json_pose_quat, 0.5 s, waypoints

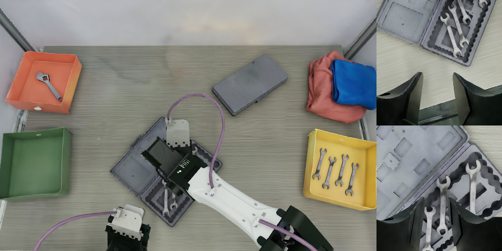R 333 29 57, 53 7 -84, 9 -100 -2, 32. L 159 121 128, 77 -23 -59, -28 -96 2, 44. Camera 135 -7 863, 37 1 -93, 1 -100 0
{"right": {"position": [0.333, 0.029, 0.057], "rotation": [0.021, -0.959, -0.043, -0.280], "gripper": 0.032}, "left": {"position": [0.159, 0.121, 0.128], "rotation": [0.070, 0.884, -0.121, 0.447], "gripper": 0.044}}

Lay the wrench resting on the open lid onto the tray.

{"right": {"position": [0.337, 0.019, 0.034], "rotation": [0.001, -0.964, -0.039, -0.263]}, "left": {"position": [0.159, 0.122, 0.129], "rotation": [0.070, 0.883, -0.120, 0.448]}}
